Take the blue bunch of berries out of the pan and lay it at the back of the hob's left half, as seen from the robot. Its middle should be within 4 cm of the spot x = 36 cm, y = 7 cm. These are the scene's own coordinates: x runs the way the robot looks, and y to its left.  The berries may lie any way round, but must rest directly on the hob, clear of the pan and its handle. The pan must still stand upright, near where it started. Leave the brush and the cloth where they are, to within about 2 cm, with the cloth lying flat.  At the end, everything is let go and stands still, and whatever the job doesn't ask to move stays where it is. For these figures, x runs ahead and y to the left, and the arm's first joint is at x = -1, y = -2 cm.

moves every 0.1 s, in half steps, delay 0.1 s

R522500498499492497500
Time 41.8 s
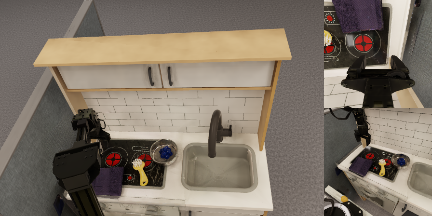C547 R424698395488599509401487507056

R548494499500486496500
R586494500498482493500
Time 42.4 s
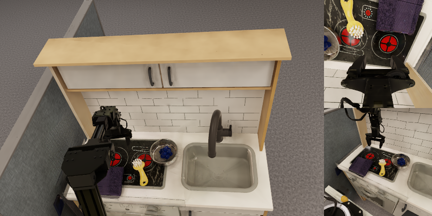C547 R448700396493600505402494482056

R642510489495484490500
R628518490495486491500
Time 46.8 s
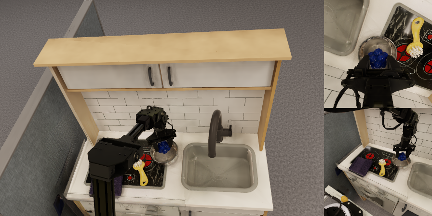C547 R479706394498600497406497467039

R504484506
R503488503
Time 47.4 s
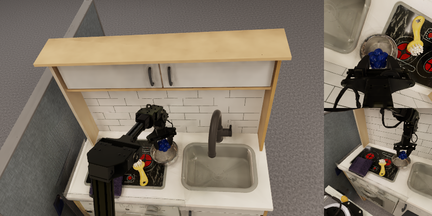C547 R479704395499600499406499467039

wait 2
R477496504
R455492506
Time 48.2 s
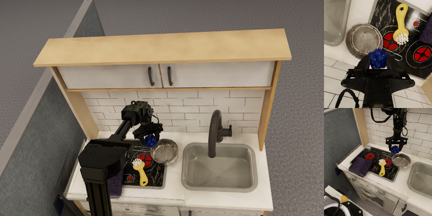C547 R463700398499600501404500471039

R362502517500492500490
R362516517497492501490
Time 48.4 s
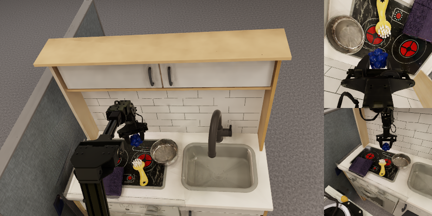C547 R450699399499600501404500471039

R406558510498494499490
R445598502496494499490
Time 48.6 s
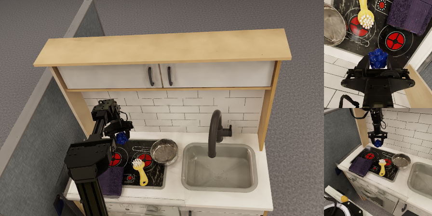C547 R439701402499600503405500469039

R479594498
R492580493494498500490
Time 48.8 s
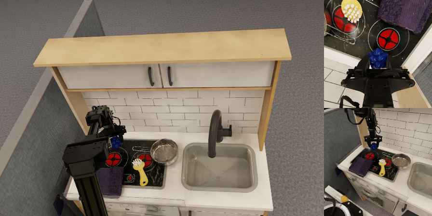C547 R436712402499600502406500467039

R496552494
R498534493
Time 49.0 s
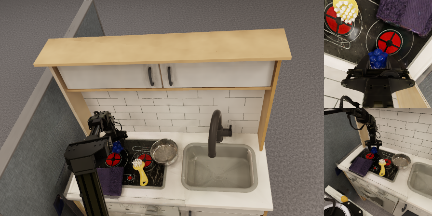C547 R436715402500600502406500467039

R498520495
R498512495
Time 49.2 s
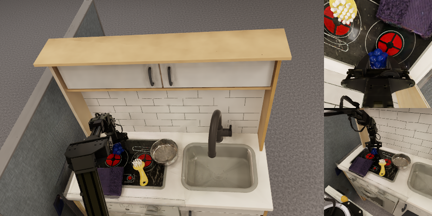C547 R436716402500600501406500467039

R500512496
R499510497
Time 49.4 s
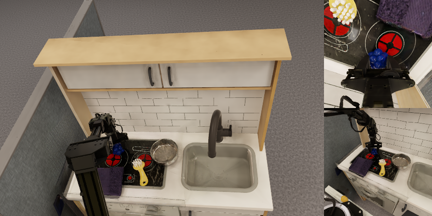C547 R436716402500600501406500467039

R497510497
R496510494
R500508496
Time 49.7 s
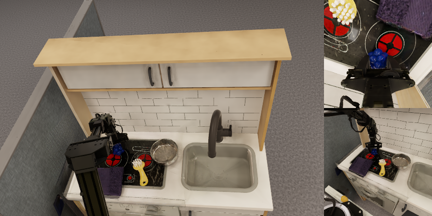C547 R436716402500600501406500467039

R499506497
R498506499
R501504498
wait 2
R499504497
hold
R500502500500500500518
R503502499500500500518
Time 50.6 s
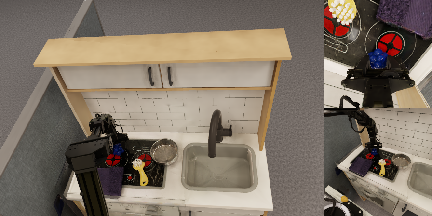C547 R436717402500600501406500467046

R501502498500500500515
R499494504
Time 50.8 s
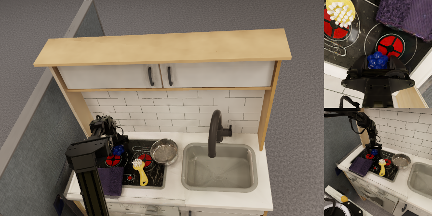C547 R436718401500600500406500467055

R499492504
R500494504
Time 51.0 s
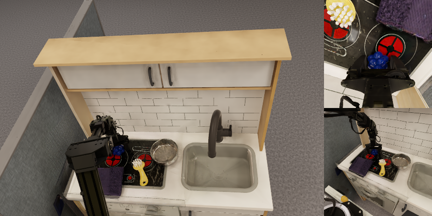C547 R436718401500600500406500467055

R501494503
R500476506
R499458508
R497434507
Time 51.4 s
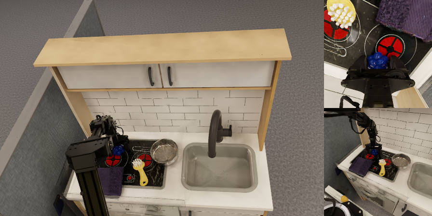C547 R436717401500600498406499467055

R498408506
R498418506
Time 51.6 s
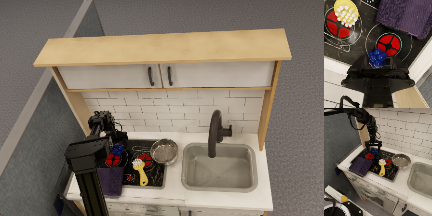C547 R436709401500600497406499467055

R500434506
R500462504
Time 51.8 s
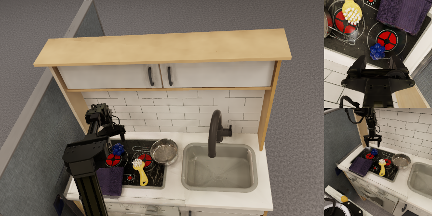C547 R436703402499600498406499467055

R501482503
R502494501
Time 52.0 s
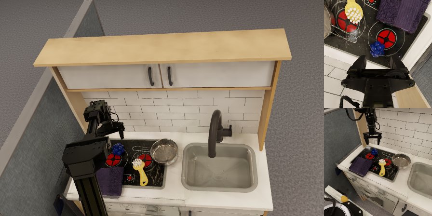C547 R436701402499600499406499467055

R500492500
R500492500
R502492501
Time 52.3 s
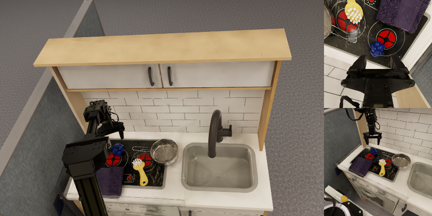C547 R436701402499600499406499467055

R502496501
R499496502
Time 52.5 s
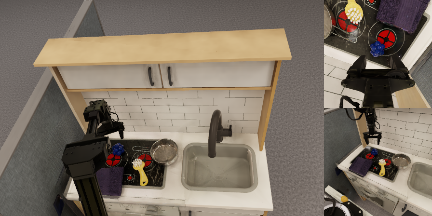C547 R436701402499600499406499467055

hold
hold
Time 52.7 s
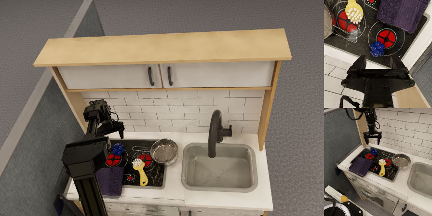C547 R436701402499600499406499467055

hold
hold
